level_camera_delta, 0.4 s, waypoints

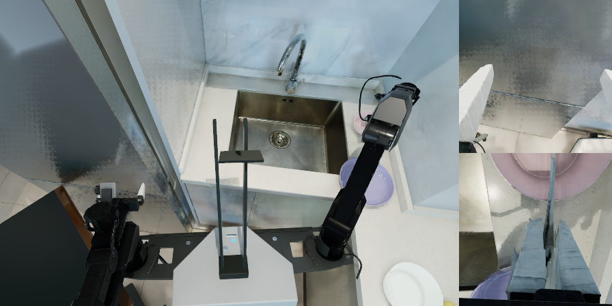R 579 827 565, 12 97 19, 98 -9 -18, 12. L -327 764 305, -7 36 93, 100 5 6, 101. Camera 904, 1 87 50, 100 -1 0

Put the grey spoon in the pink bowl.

R500515502495499501488
